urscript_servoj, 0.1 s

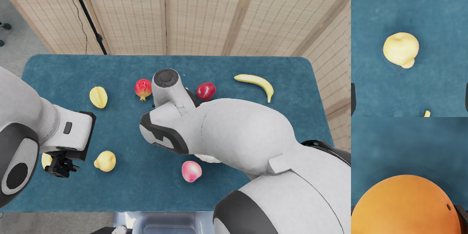R joints 18 34 10 -114 -11 147 59, 538 34 29, 0 0 -100, -93 -36 0, 68. L joints -1 -39 0 -152 0 112 45, 332 240 317, -2 0 -100, -100 3 2, 85. Camera 236 -2 840, 36 0 -93, 7 -100 2
servoj([0.3066, 0.6021, 0.1812, -1.9810, -0.1901, 2.5683, 1.0330]) # right
rq_move(52) # right
servoj([-0.0190, -0.6874, -0.0060, -2.6554, -0.0055, 1.9490, 0.7924]) # left
rq_move(0) # left

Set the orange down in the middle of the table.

servoj([0.3077, 0.6046, 0.1795, -1.9787, -0.1916, 2.5682, 1.0337]) # right
rq_move(155) # right
